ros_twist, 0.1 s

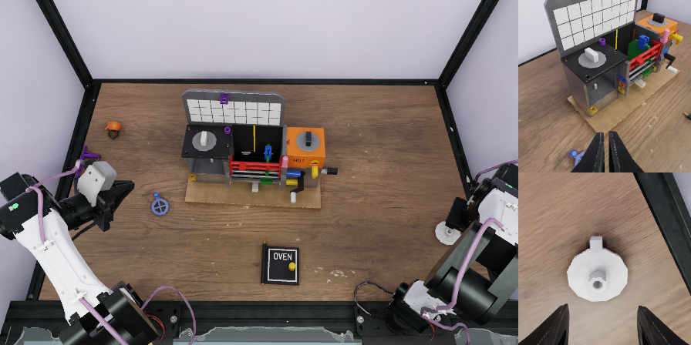R 208 -477 78, 18 -16 -97, -50 -87 4, 44. L 213 288 267, 66 -65 -37, -70 -72 0, 2. Camera -178 25 979, 51 -1 -86, 0 -100 1

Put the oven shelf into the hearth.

right_twist: {linear: {x: 0.001, y: 0.004, z: -0.001}, angular: {x: 0.04, y: -0.01, z: -0.03}}
right_gripper: {position: 0.043}
left_twist: {linear: {x: 0.000, y: 0.000, z: 0.000}, angular: {x: 0.00, y: 0.00, z: 0.00}}
left_gripper: {position: 0.002}
